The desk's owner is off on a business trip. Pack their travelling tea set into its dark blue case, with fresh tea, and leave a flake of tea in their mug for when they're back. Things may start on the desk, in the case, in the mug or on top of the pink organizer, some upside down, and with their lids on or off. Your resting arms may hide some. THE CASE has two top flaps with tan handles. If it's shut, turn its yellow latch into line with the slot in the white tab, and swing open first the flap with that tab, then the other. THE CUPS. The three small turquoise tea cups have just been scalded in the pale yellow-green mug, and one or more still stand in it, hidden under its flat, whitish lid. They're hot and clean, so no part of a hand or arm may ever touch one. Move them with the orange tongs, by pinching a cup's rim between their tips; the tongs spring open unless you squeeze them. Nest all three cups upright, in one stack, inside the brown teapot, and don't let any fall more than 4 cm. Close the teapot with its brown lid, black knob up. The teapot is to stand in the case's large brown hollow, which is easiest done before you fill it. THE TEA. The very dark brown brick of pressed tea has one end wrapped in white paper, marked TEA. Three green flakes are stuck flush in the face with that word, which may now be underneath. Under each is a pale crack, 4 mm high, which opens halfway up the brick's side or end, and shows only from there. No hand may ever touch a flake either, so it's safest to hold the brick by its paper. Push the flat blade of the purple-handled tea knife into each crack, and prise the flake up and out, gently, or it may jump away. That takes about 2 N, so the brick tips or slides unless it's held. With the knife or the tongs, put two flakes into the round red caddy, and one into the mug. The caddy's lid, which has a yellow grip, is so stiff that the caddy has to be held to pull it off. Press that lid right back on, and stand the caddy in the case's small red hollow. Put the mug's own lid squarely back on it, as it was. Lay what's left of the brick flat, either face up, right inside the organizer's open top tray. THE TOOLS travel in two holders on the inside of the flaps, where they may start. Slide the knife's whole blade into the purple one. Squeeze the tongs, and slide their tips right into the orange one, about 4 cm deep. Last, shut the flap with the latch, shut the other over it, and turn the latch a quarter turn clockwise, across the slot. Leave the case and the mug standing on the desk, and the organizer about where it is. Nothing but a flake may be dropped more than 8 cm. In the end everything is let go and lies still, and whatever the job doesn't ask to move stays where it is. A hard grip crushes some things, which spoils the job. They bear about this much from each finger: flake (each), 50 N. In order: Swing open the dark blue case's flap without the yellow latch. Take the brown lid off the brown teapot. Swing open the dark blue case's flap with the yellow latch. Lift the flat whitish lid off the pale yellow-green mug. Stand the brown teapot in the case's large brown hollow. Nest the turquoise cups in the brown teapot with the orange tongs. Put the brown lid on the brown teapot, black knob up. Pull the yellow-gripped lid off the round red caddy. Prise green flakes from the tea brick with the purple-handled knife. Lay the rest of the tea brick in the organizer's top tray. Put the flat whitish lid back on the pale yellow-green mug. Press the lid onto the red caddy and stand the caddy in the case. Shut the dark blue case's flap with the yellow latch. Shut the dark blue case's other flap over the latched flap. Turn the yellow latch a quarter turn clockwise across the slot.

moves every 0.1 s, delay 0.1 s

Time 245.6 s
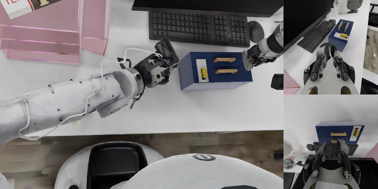C571 R626668321501599486400500491030e643552270 L569673320581530550552502415000e448630258

R467509498 L467494495
R473508498 L467493495499498501500
R479507498501499500500 L465492495499497501500
R483505498 L467493495
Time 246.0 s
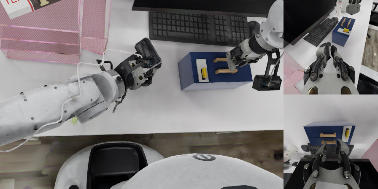C571 R615671320501599487400500491030e639553274 L555671318579531553555502416000e438625250

R480505497 L471494496500498501500
R480506497 L475495497e486491482
R482506497 L480495497499498500500e489493484
R485506497501500500500 L489498499
